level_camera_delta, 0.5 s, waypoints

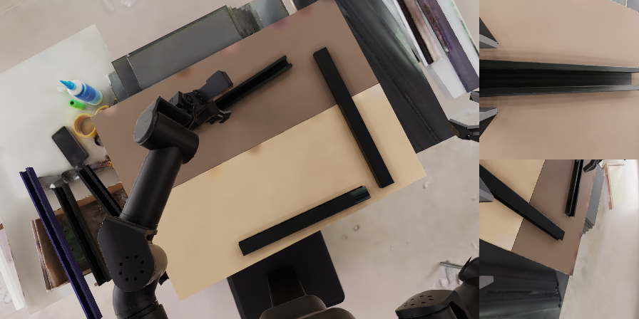R 491 702 143, -63 58 52, 64 0 77, 75. L -79 878 198, 42 87 27, 54 0 -84, 62. Camera 919, -3 100 4, 100 3 0

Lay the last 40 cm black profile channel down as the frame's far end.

R500500500500500500500 L501501500499499500438
